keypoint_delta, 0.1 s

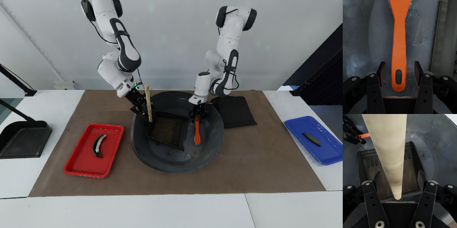R -106 594 442, 67 66 -34, -44 -1 -90, 64. L 205 774 488, -2 90 -44, -100 0 6, 53. Camera 803, 2 81 58, 100 -3 0

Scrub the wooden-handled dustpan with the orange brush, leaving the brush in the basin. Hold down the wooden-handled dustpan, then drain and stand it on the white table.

R500500500498500496502500504 L500500500504500499495500500
